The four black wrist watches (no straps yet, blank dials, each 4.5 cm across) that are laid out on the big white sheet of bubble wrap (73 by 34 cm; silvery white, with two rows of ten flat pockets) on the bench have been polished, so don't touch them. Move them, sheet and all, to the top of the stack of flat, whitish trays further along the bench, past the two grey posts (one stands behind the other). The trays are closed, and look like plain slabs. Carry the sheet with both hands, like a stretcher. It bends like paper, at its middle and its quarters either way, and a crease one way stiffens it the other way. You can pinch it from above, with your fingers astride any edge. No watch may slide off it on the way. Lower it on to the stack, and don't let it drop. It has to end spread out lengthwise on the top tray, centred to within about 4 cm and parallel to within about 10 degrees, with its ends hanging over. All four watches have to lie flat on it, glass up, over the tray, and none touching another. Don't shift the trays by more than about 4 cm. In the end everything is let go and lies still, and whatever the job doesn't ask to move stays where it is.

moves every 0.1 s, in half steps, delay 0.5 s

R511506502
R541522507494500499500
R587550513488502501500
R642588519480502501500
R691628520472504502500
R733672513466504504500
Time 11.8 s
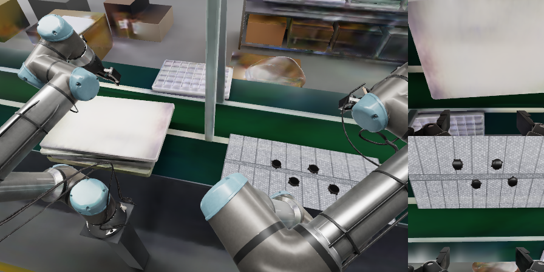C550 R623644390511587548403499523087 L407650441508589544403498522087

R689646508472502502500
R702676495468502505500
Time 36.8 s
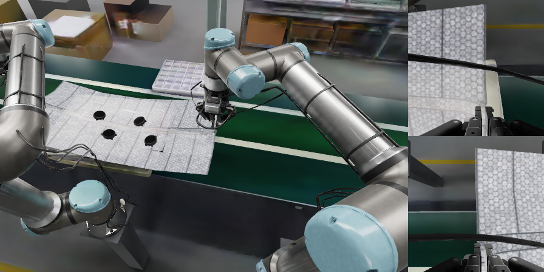C550 R507658389500600500403500523008 L335658429500600499403500523008

R456510514 L458508524
R456512516 L459510526
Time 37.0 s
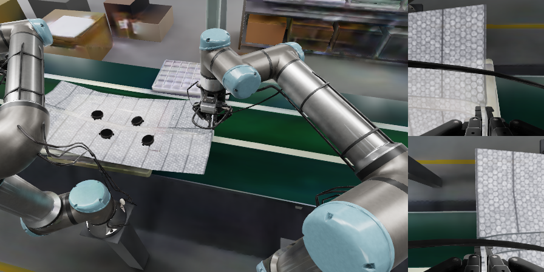C550 R504659390500600500403500523008 L333659431500600499403500523008

R457512518 L459510526
R457512520 L459510526
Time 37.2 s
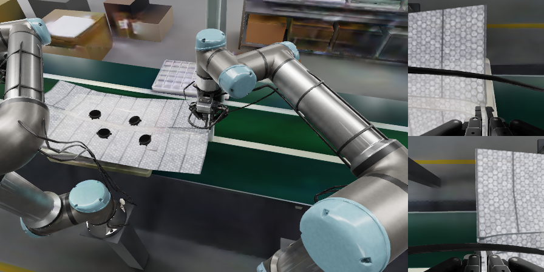C550 R501659391500600500403500524008 L329660432500600500403500523008

R457512520 L457512526
R457512520 L457512526
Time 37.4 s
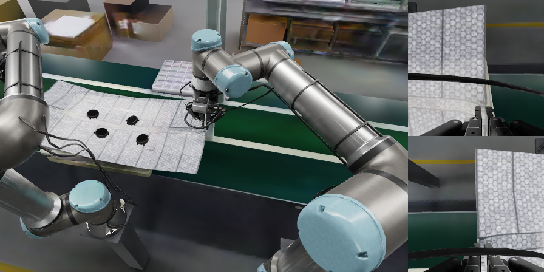C550 R499660391500600500403500524008 L327660433500600500403500524008

R459512520 L461510525
R462512523 L463512525
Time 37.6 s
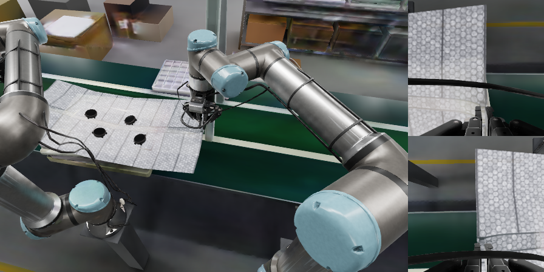C550 R495661393500600500403500524008 L324661435500600500403501524008

R463514527 L463512527
R465514528 L465514528
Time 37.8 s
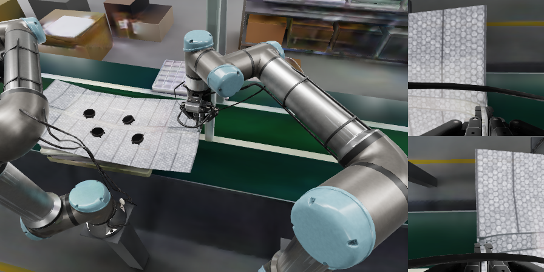C550 R493661394500600500403500524008 L322662436501600500403501524008

R466516532 L466514530
R466516532 L466514530
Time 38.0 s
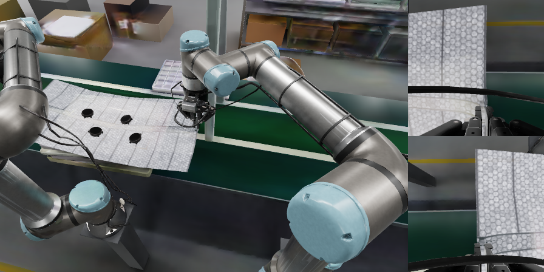C550 R490662395500600500403500524008 L319662438501600500403501524008

R467516534 L466514530
R467516534 L466516530
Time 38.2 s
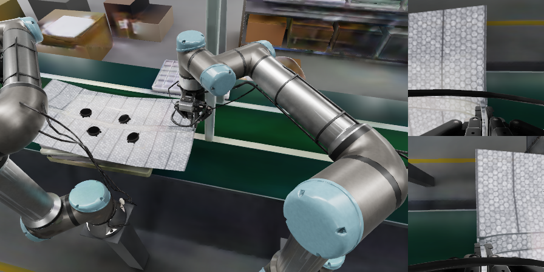C550 R488663397500600500403500524008 L317663439501600500403501524008

R470514531 L467514528
R475516534 L471516527
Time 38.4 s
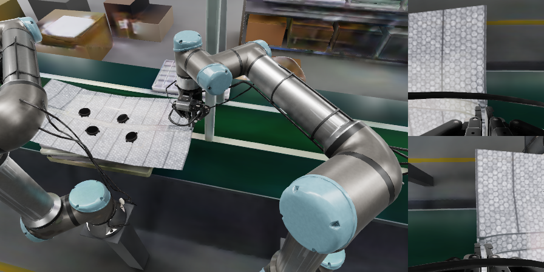C550 R486664398500600500403500524008 L315664441501600500403501524008

R479516535500498500492 L475516526500498500492
R482518539 L478518528
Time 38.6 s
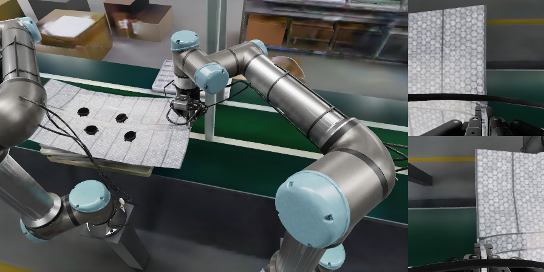C550 R485665400500600500403500524008 L314665442501600500403501524008

R485518540 L480518527
R485520544500496500492 L482518529500496500492
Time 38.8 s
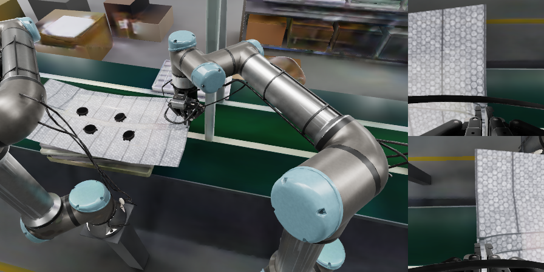C550 R483666402500600500403500524008 L312666443501600500403501524008

R487520544 L482518529
R487520544 L482518529
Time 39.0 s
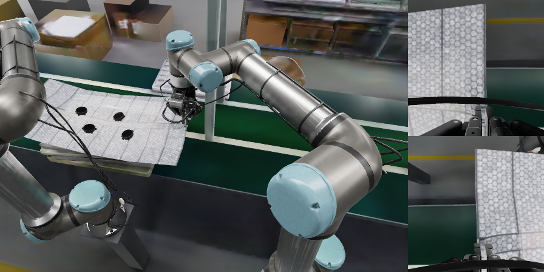C550 R481667404500600500403500524008 L310667445501600500403501524008

R489518541 L481518527
R491520541500496500492 L483518526500496502492
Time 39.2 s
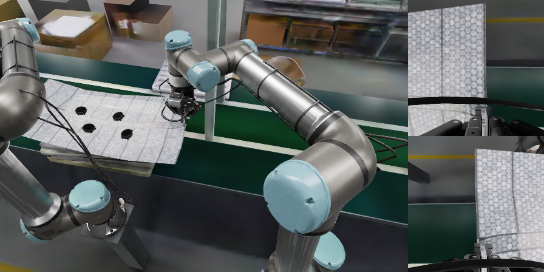C550 R480668407500600500403500523008 L309668447501600500403501523008

R491520543 L487520525
R493522543 L489522525
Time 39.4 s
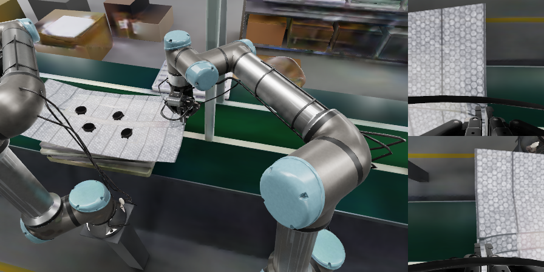C550 R480669409500600500403500523008 L308669448501600500403501523008

R496522544 L489522525500496500492
R496524544500496500492 L492522527
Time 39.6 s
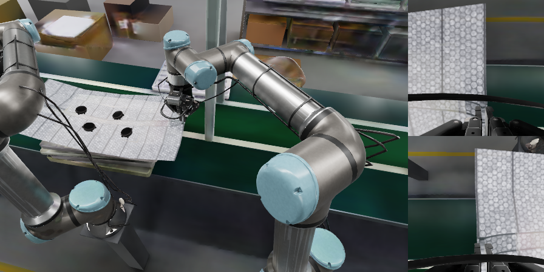C550 R479670411500600500402500522008 L307670449501600500402501522008

R496524544 L492524527
R496524546 L492522527500496500492
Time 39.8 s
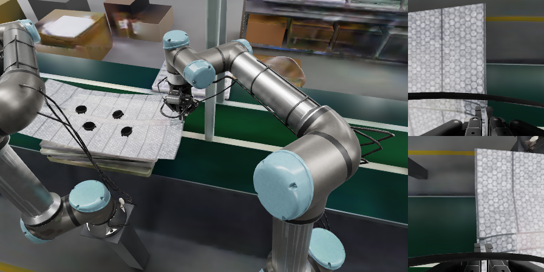C550 R478672414500600500402500521008 L306672451500600500402500521008

R497522542 L494522526
R497522542500496500492 L494522526
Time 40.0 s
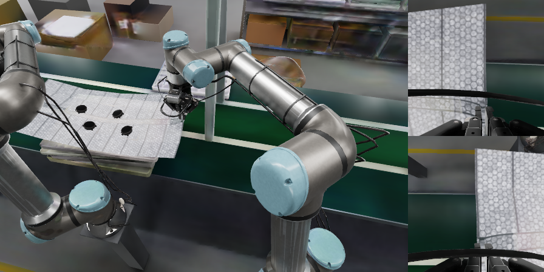C550 R478673416500600500402500521008 L305673452500600500402500521008

R497524542 L495522524
R500526543 L495524524500496500492
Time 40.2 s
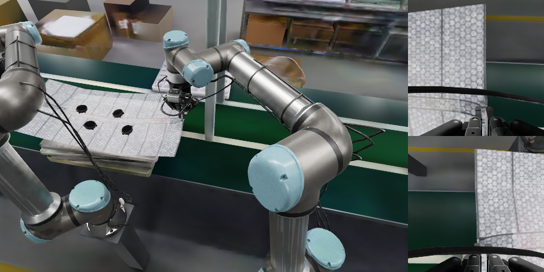C550 R477674419500600500402500520008 L305674453500600500402500520008

R500526543500496500492 L495524524
R499524539 L495522522
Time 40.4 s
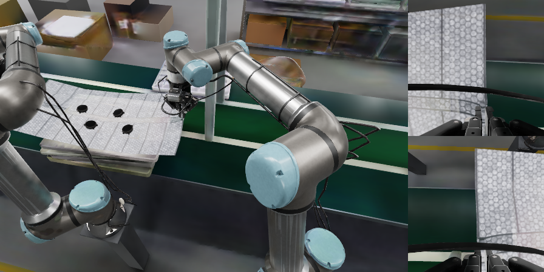C550 R477675422500600500402500519008 L304676455500600499402501519008

R499528533 L496528519
R500532529 L498532519
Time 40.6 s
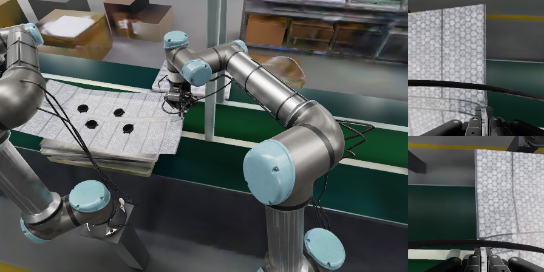C550 R477677424500600500402500519008 L304677456500600499402501518008

R499538525 L498538517502498502492
R499542523500498500492 L499544515
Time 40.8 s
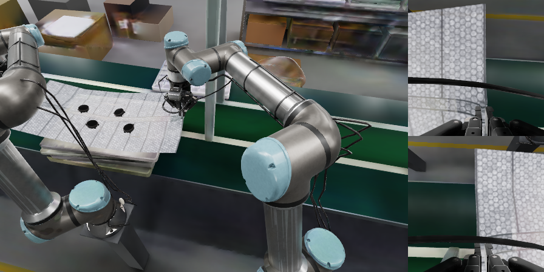C550 R477678426500600500402500518008 L303678457500600499402501518008

R500538518 L499538513
R501540512 L500540508
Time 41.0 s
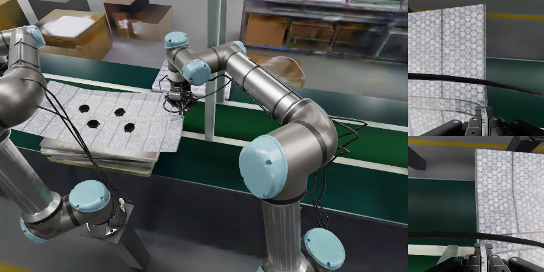C550 R477680429500600500401500517008 L303680458501600499401501517008

R502542508 L499542506
R501546504 L501544504
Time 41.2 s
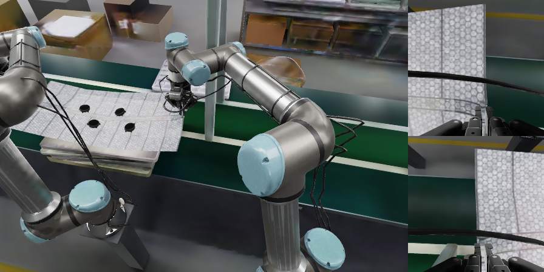C550 R477682431499600500401499517008 L303682459500600500401500517008

R502546502 L501544504
R502546500 L501546504
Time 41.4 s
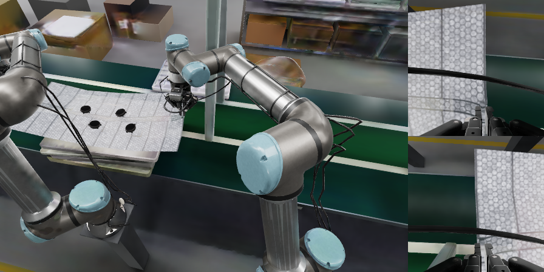C550 R477684432499600500401499517008 L303685460500600500401500516008

R502548500 L501546504
R502548500 L501548504
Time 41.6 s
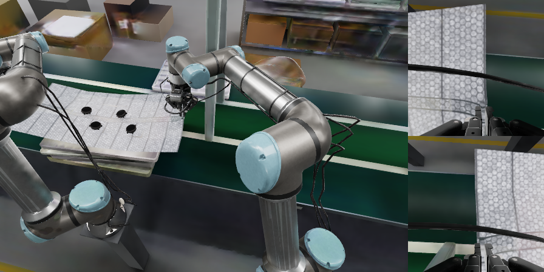C550 R477687432499600500401499516008 L302687460500600500401500516008

R502548500 L501546504
R502544500 L502544502
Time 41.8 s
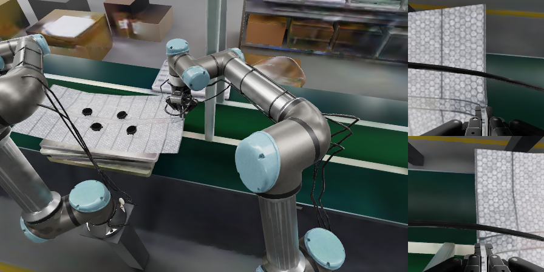C550 R477689433499600500401499516008 L302689460500600500401500516008

R502536500 L502534502
R502532500 L500532502
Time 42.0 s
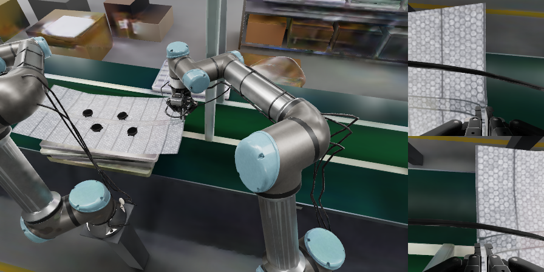C550 R477691433499600500401499516008 L302691460500600500401500516008

R502530500 L500530502
R504530499 L498528502
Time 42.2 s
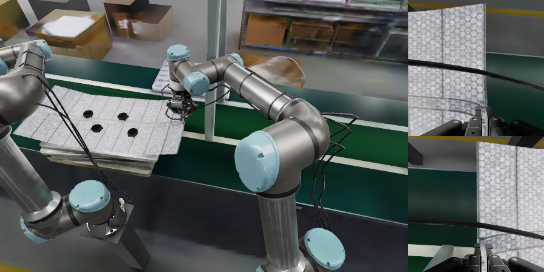C550 R477694433499600500401499516008 L302694460500600500401500516008

R504528499 L498528502
R504526499 L498526502
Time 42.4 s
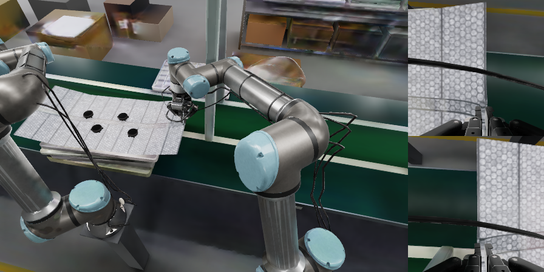C550 R477696433499600500401499516008 L302697460500600500401500516008

R504524499 L498524502
R502520500 L498520502
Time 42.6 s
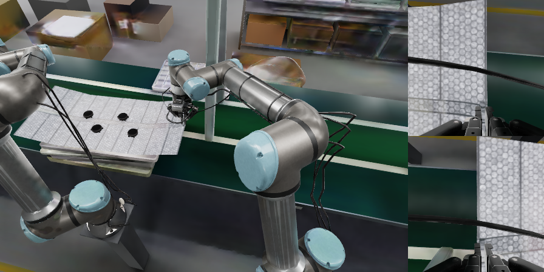C550 R477699433499600500401499516008 L302699460500600500401500516008

R502518500 L498518502
R502518500 L500516502
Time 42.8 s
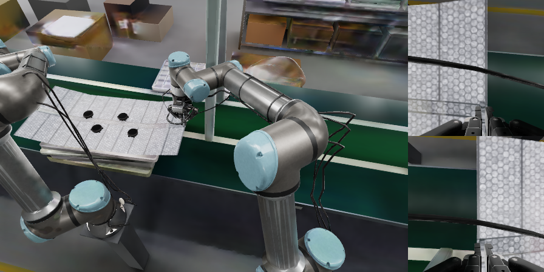C550 R477700433499600500401499516008 L302700460500600500401500516008

R502516500 L500516502
R502516500 L500516500
